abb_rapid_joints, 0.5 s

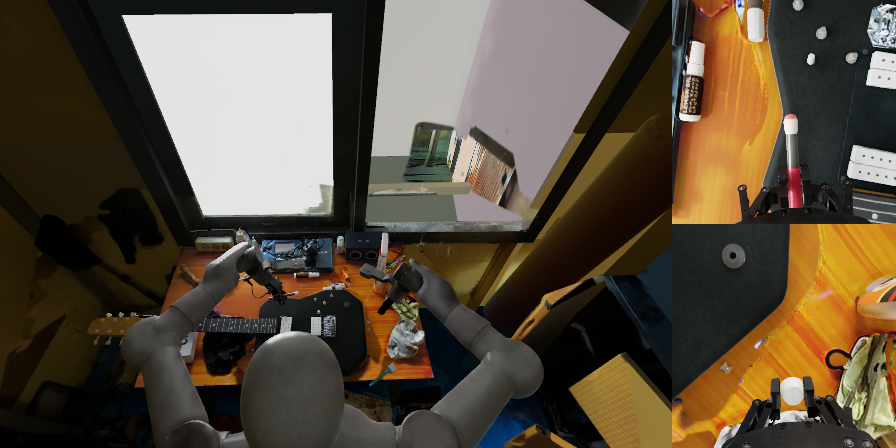R joints 82 54 -91 -87 48 61 41, 489 -232 77, 15 20 -97, 79 -61 0, 21. L joints -89 30 98 -64 -35 37 -62, 542 128 98, 8 -33 -94, -98 -21 -1, 12. Camera -115 -46 1165, 69 -2 -73, -3 -100 0
T_ROB_R: MoveAbsJ [82.4,53.8,-90.8,-86.8,47.8,61.4,40.6], vmax, fine, tool0;
T_ROB_R: g_MoveTo 21.1;
T_ROB_L: MoveAbsJ [-89.0,29.9,97.6,-64.2,-35.2,37.1,-62.4], vmax, fine, tool0;
T_ROB_L: g_MoveTo 11.6;

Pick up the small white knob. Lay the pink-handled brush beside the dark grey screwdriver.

T_ROB_R: MoveAbsJ [89.5,49.5,-95.9,-106.5,98.0,68.0,-9.9], vmax, fine, tool0;
T_ROB_R: g_MoveTo 0.0;
T_ROB_L: MoveAbsJ [-86.6,36.1,94.0,-56.4,-38.7,46.4,-52.8], vmax, fine, tool0;
T_ROB_L: g_MoveTo 0.0;
